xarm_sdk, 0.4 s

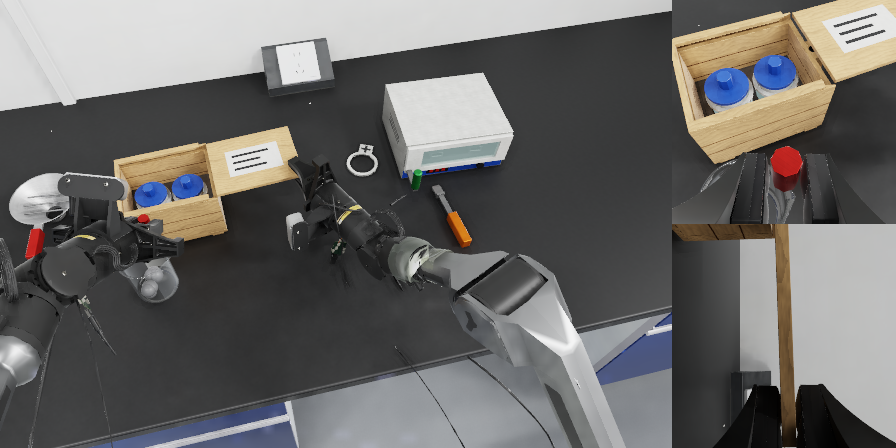R 595 -32 103, 90 44 0, 0 1 100, 6. L 467 201 191, 72 -28 -64, -36 -93 0, 15. Camera 18 34 778, 55 -13 -82, -23 -97 0
right.set_servo_cartesian([594.7, -31.5, 103.4, 90.2, 0.7, 116.2])
right.set_gripper_position(51)
left.set_servo_cartesian([467.0, 200.7, 190.8, 179.8, -50.4, -20.7])
left.set_gripper_position(128)

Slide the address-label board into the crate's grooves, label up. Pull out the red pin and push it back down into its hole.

right.set_servo_cartesian([596.2, -27.2, 99.6, 90.7, 0.3, 115.3])
right.set_gripper_position(0)
left.set_servo_cartesian([467.0, 200.7, 190.8, 179.8, -50.5, -20.6])
left.set_gripper_position(0)
